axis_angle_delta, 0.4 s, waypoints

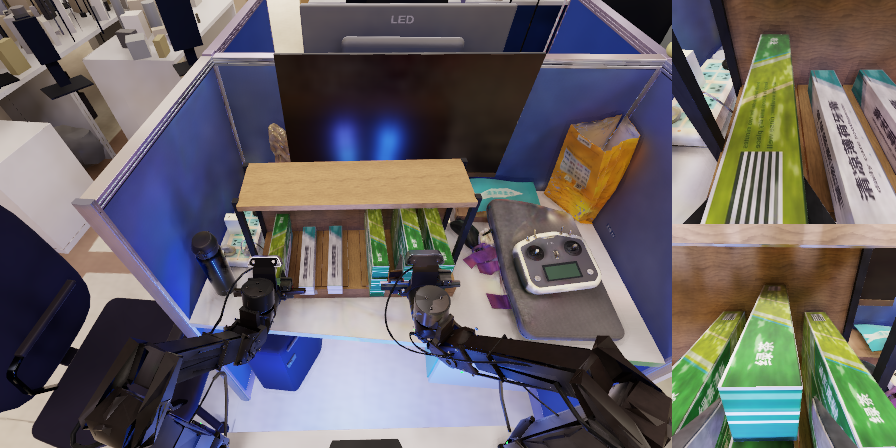R 372 -131 203, 99 -3 -10, -2 -100 2, 58. L 399 209 119, 94 -2 -35, -2 -100 0, 33. Camera -84 36 849, 66 1 -75, -1 -100 -3

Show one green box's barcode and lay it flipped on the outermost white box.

right position: 3.2 0.2 0.3; rotation: 0.44 -0.32 0.84 1.3; gripper: 4.8
left position: 0.3 -0.2 -0.7; rotation: -0.30 -0.69 -0.65 0.8; gripper: 0.0
